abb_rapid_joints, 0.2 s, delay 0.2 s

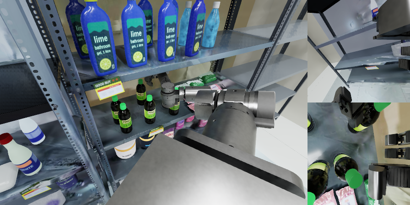R joints -107 36 -94 114 -41 -71 -91, 458 -758 195, 21 -5 -98, -18 98 -9, 64, tips -59 -56 143, -76 -129 142, -53 -149 141, -6 -90 63. L joints -89 -73 -125 75 -69 -108 6, 444 391 -50, 83 33 -45, 32 -94 -11, 129, tips -62 47 147, -95 192 126, -74 219 119, -11 105 32. Torso joints 107. Base. Head -59 38. Camera 26 -49 655, 41 -68 -61, -86 -52 0
T_ROB_R: MoveAbsJ [-107.3,35.6,-94.3,114.2,-41.0,-71.0,-91.1], vmax, fine, tool0;
T_ROB_R: g_MoveTo 64.2;
T_ROB_R: Set_thumb [-58.7,-55.6,143.1];
T_ROB_R: Set_index [-76.5,-128.7,142.3];
T_ROB_R: Set_middle [-53.0,-148.6,140.9];
T_ROB_R: Set_ring [-5.6,-89.8,63.4];
T_ROB_L: MoveAbsJ [-88.8,-73.3,-125.1,75.0,-69.1,-107.5,6.1], vmax, fine, tool0;
T_ROB_L: g_MoveTo 129.0;
T_ROB_L: Set_thumb [-61.7,47.2,146.7];
T_ROB_L: Set_index [-94.7,191.8,126.0];
T_ROB_L: Set_middle [-73.6,218.6,119.1];
T_ROB_L: Set_ring [-11.1,104.8,32.3];
Set_torso [107.0];
Set_base [0.0,0.0,0.0];
Set_head [-59.1,37.8];

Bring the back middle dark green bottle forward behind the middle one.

T_ROB_R: MoveAbsJ [-74.9,46.3,-122.3,97.3,-45.7,-88.2,-94.0], vmax, fine, tool0;
T_ROB_R: g_MoveTo 68.1;
T_ROB_R: Set_thumb [-58.7,-56.3,142.8];
T_ROB_R: Set_index [-76.3,-128.5,142.2];
T_ROB_R: Set_middle [-52.9,-148.3,140.9];
T_ROB_R: Set_ring [-5.7,-89.6,62.7];
T_ROB_L: Set_thumb [-61.6,47.0,146.7];
T_ROB_L: Set_index [-94.6,191.7,126.0];
T_ROB_L: Set_middle [-73.5,218.5,119.1];
T_ROB_L: Set_ring [-11.1,104.8,32.2];
Set_base [0.0,0.0,0.1];
Set_head [-59.0,37.8];
